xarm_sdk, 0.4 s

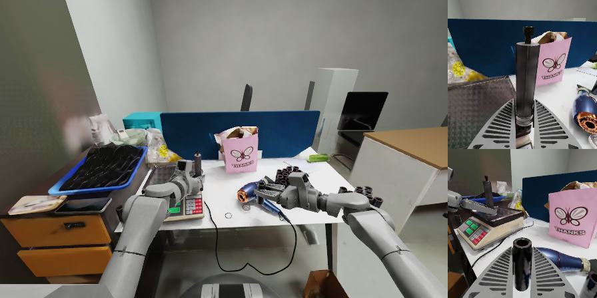R 371 -130 151, 64 71 -30, 74 -67 -1, 35. L 431 136 175, 89 -20 -41, -22 -98 0, 35. Base. Camera -240 27 658, 89 -1 -46, -1 -100 0
right.set_servo_cartesian([370.7, -130.2, 150.5, -178.6, -72.5, 46.3])
right.set_gripper_position(245)
left.set_servo_cartesian([431.3, 135.7, 174.9, -179.9, -65.9, -12.9])
left.set_gripper_position(250)
base.move(0.0, 0.0, 0.0)

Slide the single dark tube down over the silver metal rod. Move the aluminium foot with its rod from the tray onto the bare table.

right.set_servo_cartesian([375.0, -112.8, 167.5, -180.1, -71.4, 48.3])
right.set_gripper_position(142)
left.set_servo_cartesian([428.6, 80.4, 171.6, -179.4, -65.9, -16.9])
left.set_gripper_position(171)
base.move(-0.1, 0.0, 0.0)
